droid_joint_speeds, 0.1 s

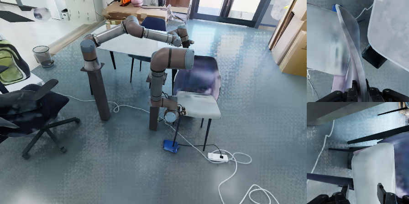R joints -81 -34 128 -135 -72 -77, -162 -547 510, 76 -20 -62, 61 -12 78, 53. L joints 22 -21 37 -124 -114 -2, 376 -564 764, -27 -43 -86, 88 25 -40, 14. Camera -1194 -504 1634, 70 13 -71, 22 -98 4

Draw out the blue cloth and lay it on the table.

[0.00, 0.02, -0.02, -0.01, 0.00, 0.00, 0.39, 0.01, 0.01, -0.02, 0.01, 0.00, 0.01, 1.00]
